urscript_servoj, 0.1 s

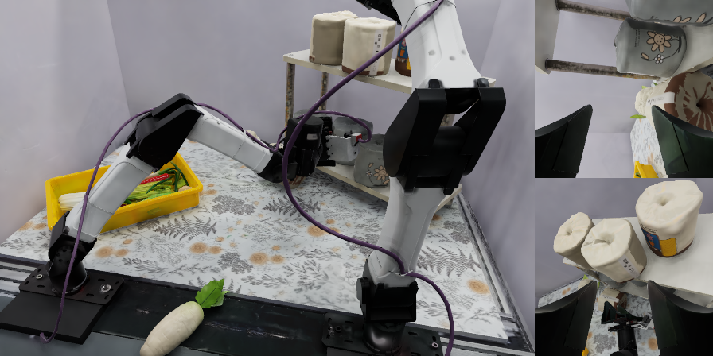R joints 14 85 124 -52 23 29, 374 -263 505, 96 -16 -21, -24 -89 -39, 62. L joints -57 136 99 32 -51 75, 455 -108 188, 99 -9 -5, -7 -17 -98, 74. Camera -446 -198 597, 84 18 -52, 21 -98 0
servoj([0.2523, 1.4821, 2.1557, -0.9097, 0.3981, 0.5048]) # right
rq_move(82) # right
servoj([-0.9974, 2.3766, 1.7279, 0.5550, -0.8925, 1.3123]) # left
rq_move(49) # left

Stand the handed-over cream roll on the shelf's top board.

rq_move(81) # right
servoj([-0.9996, 2.4090, 1.7345, 0.5552, -0.8946, 1.3141]) # left
